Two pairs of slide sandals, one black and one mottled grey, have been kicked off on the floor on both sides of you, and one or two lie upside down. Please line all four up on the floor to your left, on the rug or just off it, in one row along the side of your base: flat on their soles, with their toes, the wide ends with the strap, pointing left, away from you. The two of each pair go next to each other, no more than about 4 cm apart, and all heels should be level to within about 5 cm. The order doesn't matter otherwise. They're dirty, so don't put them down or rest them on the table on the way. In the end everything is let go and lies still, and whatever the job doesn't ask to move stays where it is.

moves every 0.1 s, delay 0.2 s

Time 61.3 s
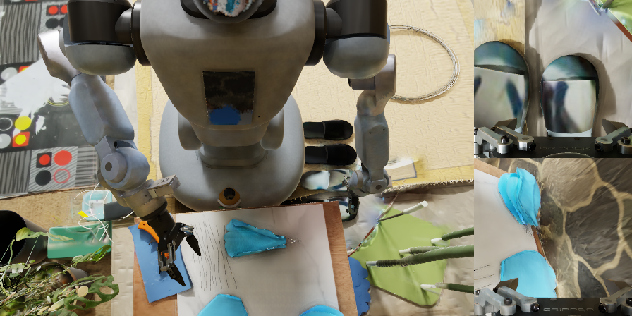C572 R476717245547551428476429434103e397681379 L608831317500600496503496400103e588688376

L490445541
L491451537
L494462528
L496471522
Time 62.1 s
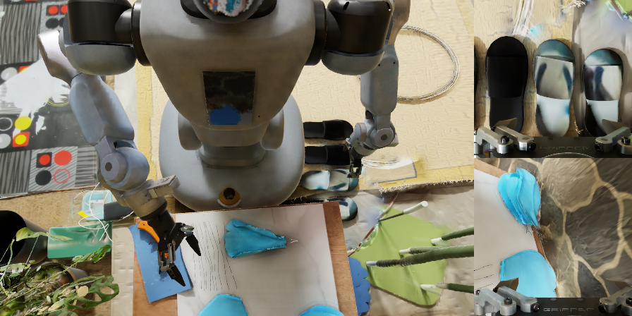C572 R476717245547551428476429434103e397681379 L603803339500600496503496400103e588665405

hold
hold
hold
hold
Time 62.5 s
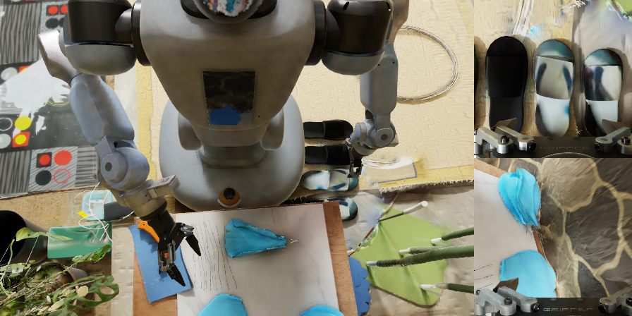C572 R476717245547551428476429434103e397681379 L603803339500600496503496400103e588665405

hold
hold
hold
hold
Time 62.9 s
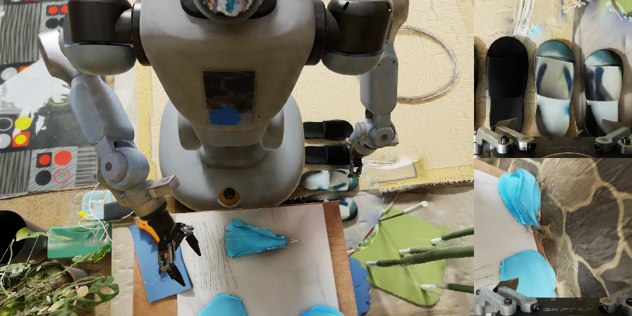C572 R476717245547551428476429434103e397681379 L603803339500600496503496400103e588665405

hold
hold
hold
hold
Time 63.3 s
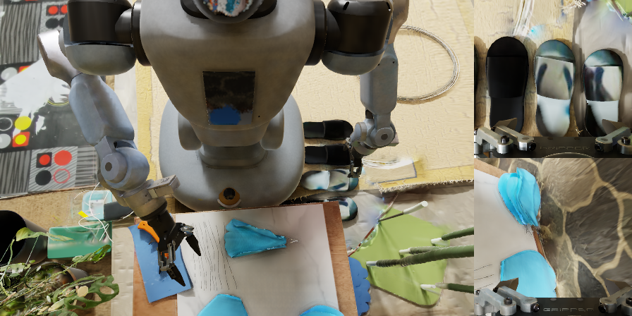C572 R476717245547551428476429434103e397681379 L603803339500600496503496400103e588665405

done
